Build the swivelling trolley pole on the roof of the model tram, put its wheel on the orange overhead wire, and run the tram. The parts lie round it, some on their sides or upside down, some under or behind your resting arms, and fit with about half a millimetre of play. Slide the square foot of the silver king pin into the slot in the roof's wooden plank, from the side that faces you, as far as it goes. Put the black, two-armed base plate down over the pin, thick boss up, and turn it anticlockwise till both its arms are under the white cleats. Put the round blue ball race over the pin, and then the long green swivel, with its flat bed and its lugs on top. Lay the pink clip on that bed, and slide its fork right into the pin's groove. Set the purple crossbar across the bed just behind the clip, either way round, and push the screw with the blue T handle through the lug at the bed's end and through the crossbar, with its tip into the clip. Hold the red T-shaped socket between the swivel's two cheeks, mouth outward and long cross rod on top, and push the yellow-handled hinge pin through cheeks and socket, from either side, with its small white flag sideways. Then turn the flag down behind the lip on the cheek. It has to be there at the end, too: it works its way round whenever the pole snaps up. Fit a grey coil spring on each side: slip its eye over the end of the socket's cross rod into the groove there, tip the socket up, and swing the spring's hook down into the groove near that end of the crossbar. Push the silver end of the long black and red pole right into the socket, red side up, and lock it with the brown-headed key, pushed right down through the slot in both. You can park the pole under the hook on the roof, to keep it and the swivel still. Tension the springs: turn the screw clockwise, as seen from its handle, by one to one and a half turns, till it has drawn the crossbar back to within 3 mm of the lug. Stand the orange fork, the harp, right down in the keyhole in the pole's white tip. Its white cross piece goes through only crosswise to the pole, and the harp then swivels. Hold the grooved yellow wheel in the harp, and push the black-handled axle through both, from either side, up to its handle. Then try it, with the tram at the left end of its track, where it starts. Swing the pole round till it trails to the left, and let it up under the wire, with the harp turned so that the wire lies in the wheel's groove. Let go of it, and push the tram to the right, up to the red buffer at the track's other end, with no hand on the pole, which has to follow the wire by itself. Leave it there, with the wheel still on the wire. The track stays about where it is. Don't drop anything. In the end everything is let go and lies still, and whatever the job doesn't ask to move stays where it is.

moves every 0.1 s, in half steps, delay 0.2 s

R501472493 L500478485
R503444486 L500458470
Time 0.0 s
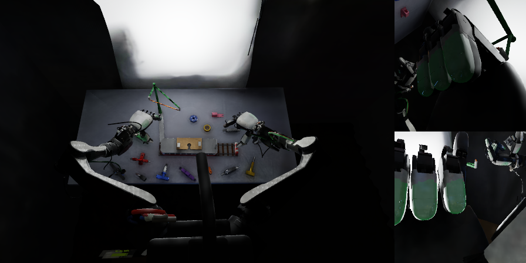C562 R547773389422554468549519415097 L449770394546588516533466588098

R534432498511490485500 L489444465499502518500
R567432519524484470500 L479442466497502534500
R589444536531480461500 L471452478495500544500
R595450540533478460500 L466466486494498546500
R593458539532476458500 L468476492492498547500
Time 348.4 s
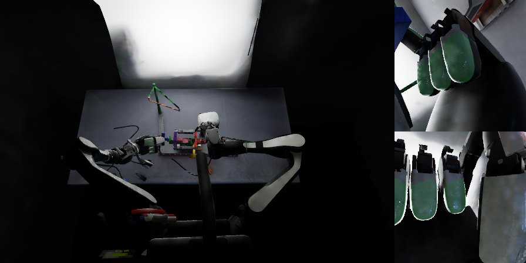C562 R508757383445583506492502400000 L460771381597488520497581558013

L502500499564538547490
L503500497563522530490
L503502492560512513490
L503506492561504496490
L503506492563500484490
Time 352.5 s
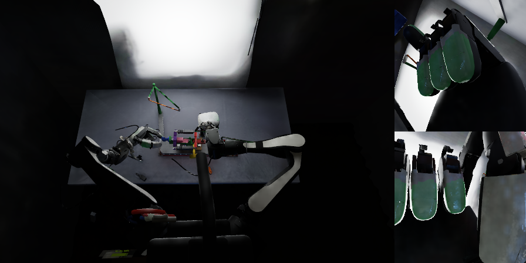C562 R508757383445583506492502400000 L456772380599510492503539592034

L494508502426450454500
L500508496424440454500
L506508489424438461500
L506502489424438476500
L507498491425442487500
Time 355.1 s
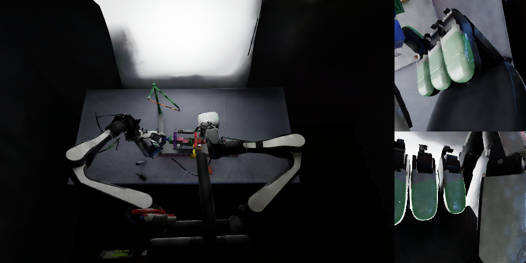C562 R508757383445583506492502400000 L461772382582537545498579439016

L494496496572494502490
L496494495572488502490
L498496494577480502490
L499498492580502498490
L507496486586526498490
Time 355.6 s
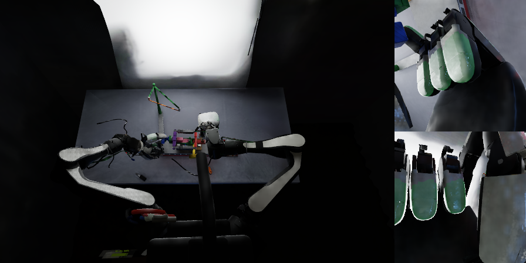C562 R508757383445583506492502400000 L461772383580509560498599487016

L508498483587550504490
L506500484586564513490
L504504489581568526490
L503506497574562536490
L496506502570552546490
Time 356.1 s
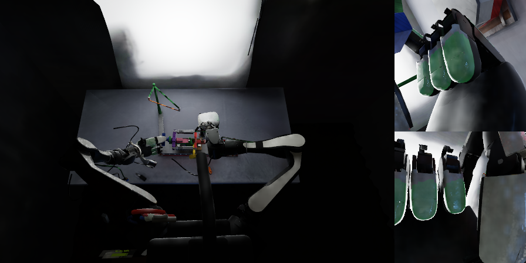C562 R508757383445583506492502400000 L462770382594484530499587550014

L494504502570546551490
L497506499567528539490
L500508496565514524490
L501508493563502510490
L503510492564500501490
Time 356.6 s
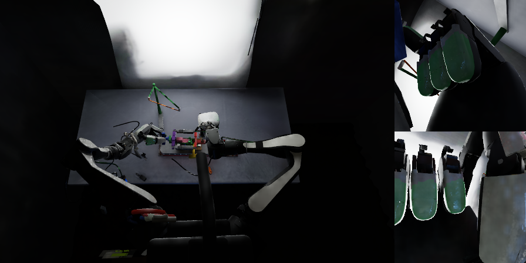C562 R508757383445583506492502400000 L462770382598515492502539592013

L505510491536500498490
L503512492510500498490
L502512495
L503510497
L503508497
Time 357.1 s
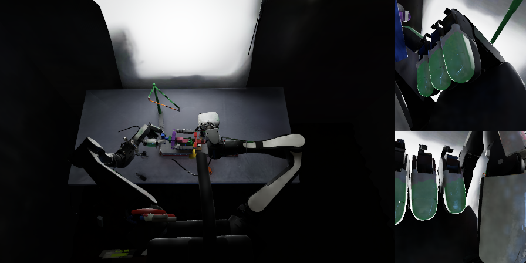C562 R508757383445583506492502400000 L461770382598519498501506600013

L502510495
L501510497
L501508497
L501506497
L503506497
L502504499527498537490
L501502502557496571490
L501500497565490566490
L499500494562488543490
L499502494536492517490
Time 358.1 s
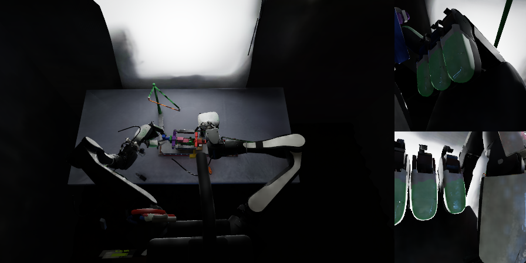C562 R508757383445583506492502400000 L462771382588546508502479598013

L500502496510496502491
hold
hold
hold
L498502501498500501526
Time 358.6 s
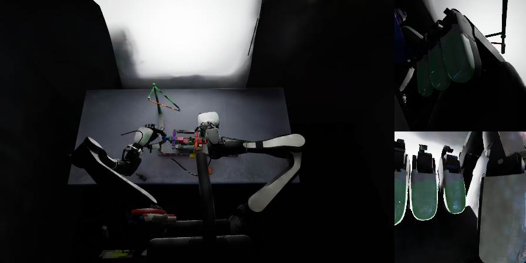C562 R508757383445583506492502400000 L462771381581554523501459591013

L498502501498500501526
L498502501500500500521
L499492503503500497513
L499490503503500497509
L499494503502500499506
L498496501502500499505
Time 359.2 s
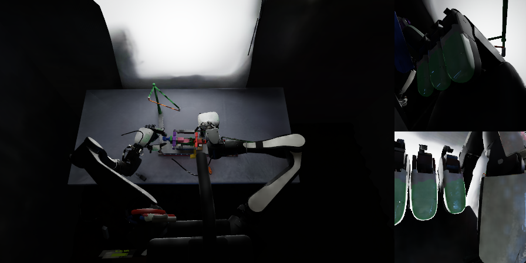C562 R508757383445583506492502400000 L462772381580555522502460592028

L498496501500500500505
L500498500500500500505
L485500504500500500509
L469500509503500501508
L461502510471504484507
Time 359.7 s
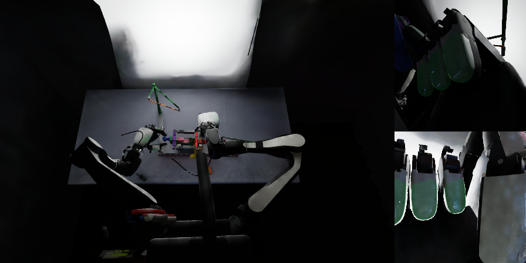C562 R508757383445583506492502400000 L462772381581555523502460592030

L465500509440510462506
L472504510427508451505
L481506511426504445505
L490510507428500463505
L492514506428498485500
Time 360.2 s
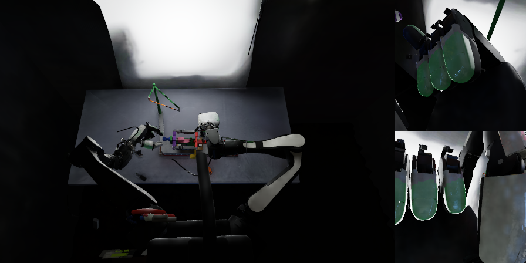C562 R508757383445583506492502400000 L457770381596528499500500600033

L493504505425492482500
L489496509426482475500
L490502507427464462500
L493506503426450454500
L500506496424440454500
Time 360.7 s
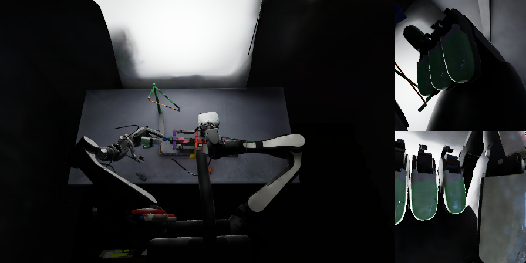C562 R508757383445583506492502400000 L456771382600499496503557582034

L506508489423436461500
L508502488424436474500
L508498488423442483500
L506490493424464496500
L502488495425486504500
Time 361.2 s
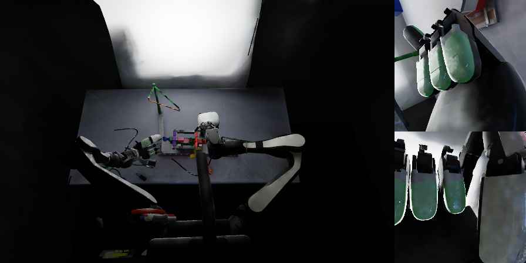C562 R508757383445583506492502400000 L455774383578485561500597523034

L501486497420514495524
L502488499411536490524
L502486499400532486519
L503484501391526484512
L531480496410522484508
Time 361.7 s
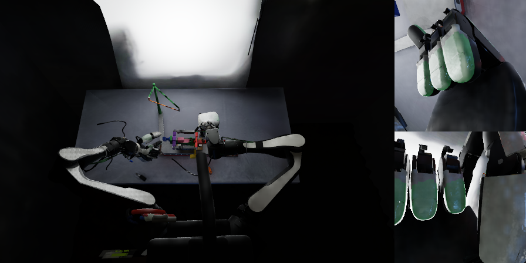C562 R508757383445583506492502400000 L454774383574519565497597475048

L550476494435516484506
L559476496460512487505
L556488498484508494505
L532500497497504499460
L514500496499504498460
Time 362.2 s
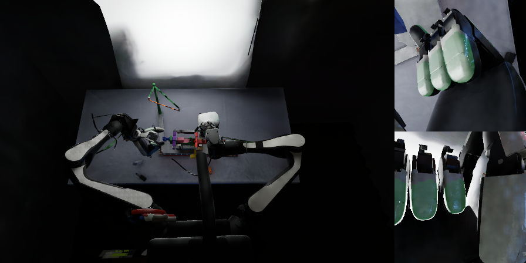C562 R508757383445583506492502400000 L460772383581537546500578438053

L506498498499502498460
L504498500500500500474
L503498503502498499486
L503496503502500499486
L502498504502500499486
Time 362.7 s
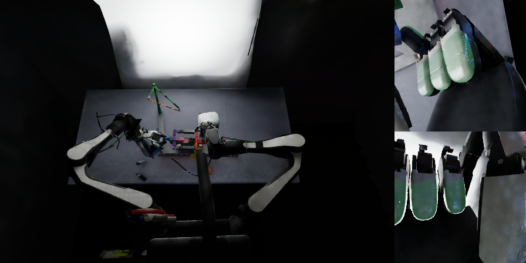C562 R508757383445583506492502400000 L462773382582538543498577436017

L503498503
L503498503
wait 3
L498498501514498498490
L494498501528498499490
L495500498535498500490
L497500497536498502490
L496500495536498502490
L495500493535498500490
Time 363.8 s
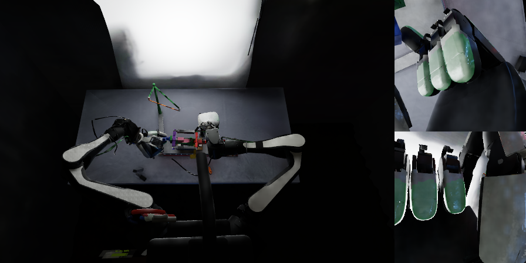C562 R508757383445583506492502400000 L462773383582529550498587451017

L495500493535496500490
L496500495533494501490
L498502494527490502490
L498502494520486502490
L499504492517484504490
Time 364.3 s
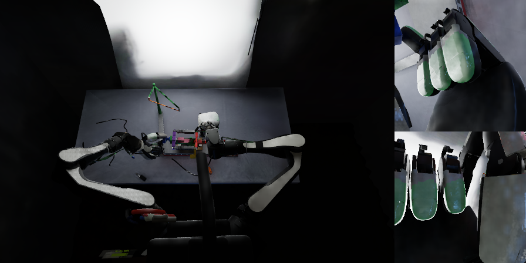C562 R508757383445583506492502400000 L462772383580513559500598479017

L501504491515486504490
L502504488510494502490
L503504488
L499506492
L499506492
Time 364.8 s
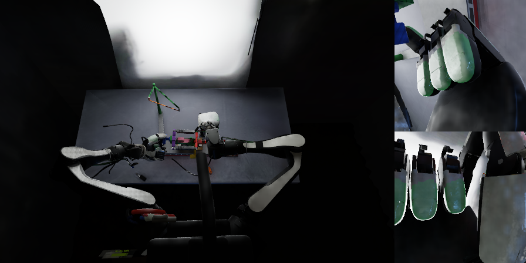C562 R508757383445583506492502400000 L462771383572504570501600493016

L499508492
L499508492
L499506494
L500504496
L500502496
L500502496
L501502497498500501524
L501502497498500501524
L500500500500500500518
L497500503500498500511
L497500503500498500508
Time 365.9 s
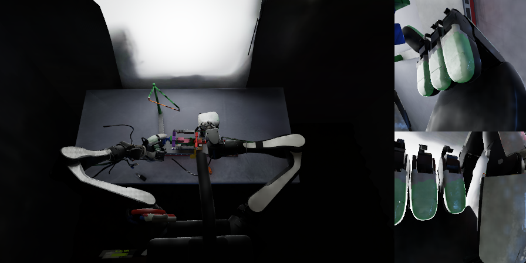C562 R508757383445583506492502400000 L462772382573505568500600492024

L499500503500500500506
L498500501500500500505
L498500501500500500505
L500500500500500500505
L500500500500500500505
